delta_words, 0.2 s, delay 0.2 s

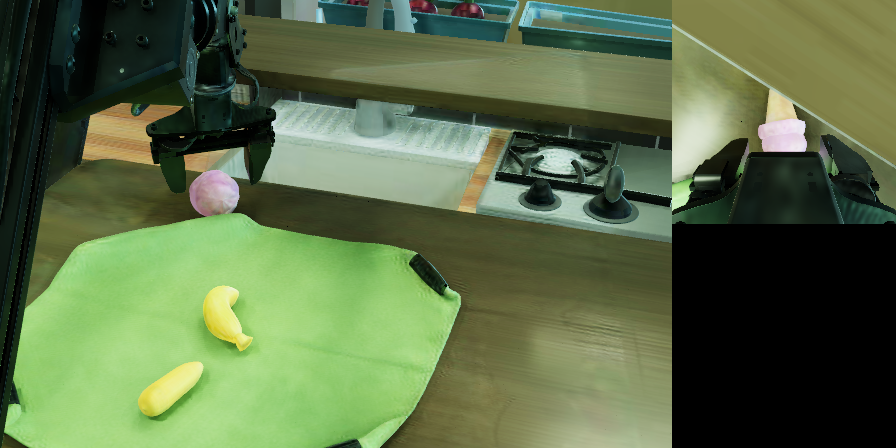R -98 356 715, -5 95 32, 97 -3 25, 55. Camera 404, 0 49 87, 100 0 0

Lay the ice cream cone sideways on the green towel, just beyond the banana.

R left 2 down 17 away 5 tipaway 0 open 1
